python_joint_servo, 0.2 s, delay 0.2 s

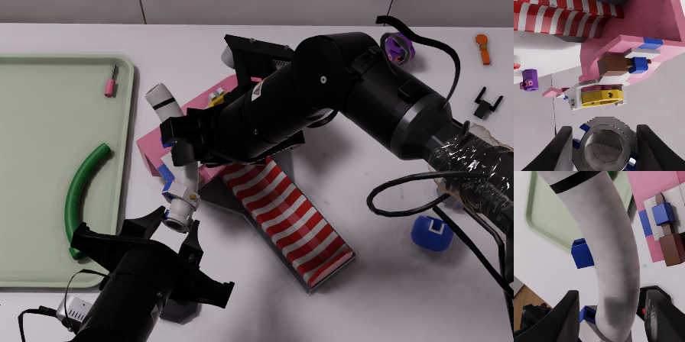R joints 41 110 -93 30 56 13, 294 70 220, 1 61 -79, 27 -77 -58, 36. L joints -74 77 -30 80 48 71, 227 95 188, 81 -19 -56, 33 93 16, 34. Camera -28 -8 864, 43 2 -90, 2 -100 -1
right.servo_j([0.707, 1.923, -1.617, 0.521, 0.979, 0.223])
right.gripper.move(0.036)
left.servo_j([-1.285, 1.345, -0.520, 1.398, 0.836, 1.247])
left.gripper.move(0.034)

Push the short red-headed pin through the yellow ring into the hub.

right.servo_j([0.655, 1.718, -1.408, 0.499, 0.892, 0.013])
right.gripper.move(0.064)
left.servo_j([-1.284, 1.345, -0.521, 1.398, 0.836, 1.248])
left.gripper.move(0.023)
